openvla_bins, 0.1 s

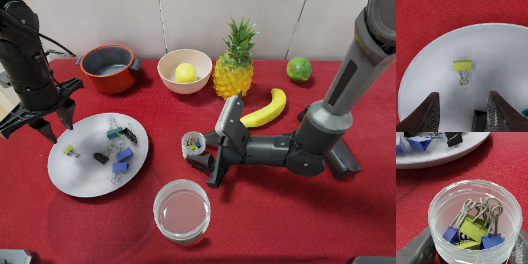R -4 39 507, -84 1 55, 35 -75 56, 51. L -286 -3 464, -9 67 74, 44 -64 63, 34. Camera 458, -1 -59 -81

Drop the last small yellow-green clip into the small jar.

128 128 128 128 128 128 120 128 131 131 129 128 128 87
